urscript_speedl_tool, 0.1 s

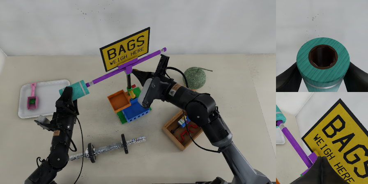R -3 562 333, -74 26 62, 34 -66 68, 0. L -234 675 311, 5 2 100, 0 -100 2, 54. Camera 1046, 0 90 43, 100 0 0

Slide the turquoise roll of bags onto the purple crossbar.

speedl(in_tool([0.000, 0.000, 0.000, 0.00, 0.00, 0.00]), a=5) # right
rq_move(255) # right
speedl(in_tool([-0.004, -0.002, -0.004, 0.00, 0.00, 0.00]), a=5) # left
rq_move(223) # left
